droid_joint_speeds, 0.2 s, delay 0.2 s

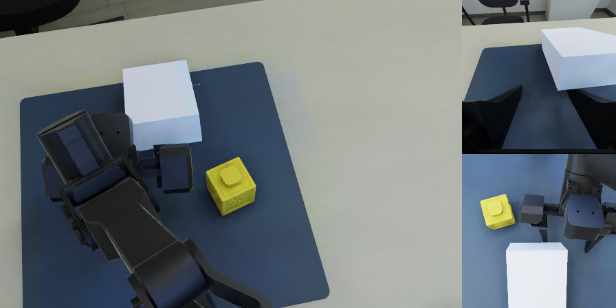R joints 14 63 14 0 21 21, 266 5 36, 70 -19 -69, -26 -97 0, 76. Camera -124 -5 702, 45 -17 -87, -34 -94 1

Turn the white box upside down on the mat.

[0.12, -0.30, 0.01, -0.37, 0.03, 0.09, 0.12]
